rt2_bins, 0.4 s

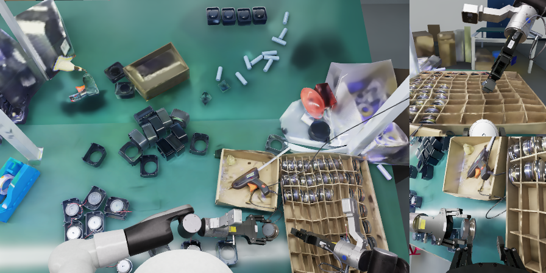R 271 -344 150, 48 56 -67, 4 -78 -63, 39. L 288 -249 110, -3 -97 -23, -100 2 4, 49. Camera 76 -25 1269, 43 -3 -90, -3 -100 2

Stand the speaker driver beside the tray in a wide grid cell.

0 128 138 131 142 133 123 107 130 126 131 116 129 130 148
